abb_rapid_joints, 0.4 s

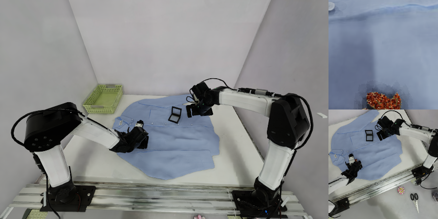R joints 33 106 86 -43 11 20, 399 -179 126, 48 8 -87, -17 98 0, 93. L joints -54 103 42 8 -31 -34, 297 144 9, 72 -11 -68, -16 -99 -1, 70. Camera -172 4 652, 75 1 -66, 2 -100 2
T_ROB_R: MoveAbsJ [32.7,106.4,86.2,-42.9,11.1,20.0], vmax, fine, tool0;
T_ROB_R: g_MoveTo 92.7;
T_ROB_L: MoveAbsJ [-54.4,103.3,41.8,8.3,-31.3,-34.5], vmax, fine, tool0;
T_ROB_L: g_MoveTo 69.7;

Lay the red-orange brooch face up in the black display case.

T_ROB_R: g_MoveTo 93.4;
T_ROB_L: MoveAbsJ [-54.2,105.5,40.6,13.2,-33.6,-35.1], vmax, fine, tool0;
T_ROB_L: g_MoveTo 69.9;
